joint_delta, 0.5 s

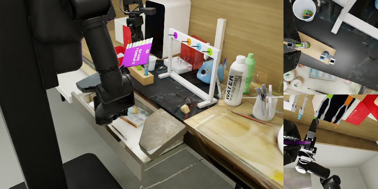R joints -8 -26 85 -74 72 65 -73, 262 -10 150, 54 62 57, -79 13 60, 7. L joints -108 32 -107 -103 98 69 -1, 417 77 191, 5 -16 -99, -93 -36 2, 16. Camera -380 -1075 737, 49 70 -52, 81 -58 -1

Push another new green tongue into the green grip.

R500500500500500500500493 L470538521516384451220501
